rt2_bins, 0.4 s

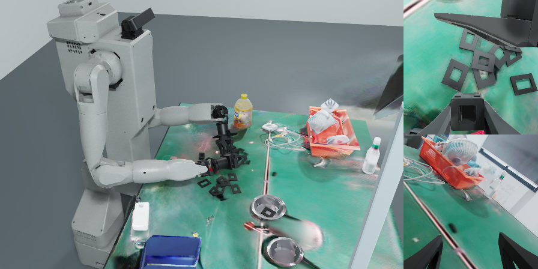R 599 29 148, 71 70 -5, 61 -58 54, 57. L 505 95 111, 36 -60 -72, -71 -67 20, 30. Camera 905 -1469 1324, -27 78 -56, 95 32 0

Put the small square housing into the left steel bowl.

0 128 128 128 128 129 127 94 190 121 153 84 118 117 201
